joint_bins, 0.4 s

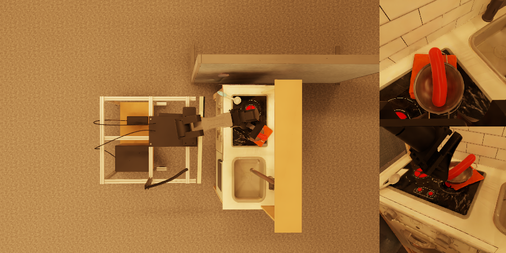R joints 10 77 40 -22 28 37, 289 -6 58, 53 -39 -76, -57 -82 2, 48. Camera -57 16 2009, 3 -1 -100, 100 0 3

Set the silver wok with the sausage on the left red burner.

127 131 135 111 119 131 166
